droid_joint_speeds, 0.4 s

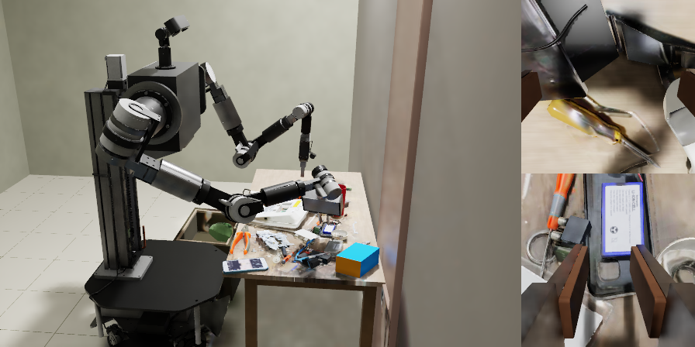R joints 149 -104 -117 -38 42 77 -50, 575 41 64, 9 51 -85, 98 -22 -3, 23. L joints -114 -87 104 -107 -13 131 -20, 477 464 112, -4 -2 -100, 0 -100 2, 74. Camera 529 -1771 913, -10 93 -34, 99 11 0

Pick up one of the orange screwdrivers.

[-0.20, 0.33, -0.26, -0.92, -0.22, 0.92, 0.66, 0.69, 0.00, 0.00, 0.00, 0.00, 0.00, 0.00, 0.00, 0.00]
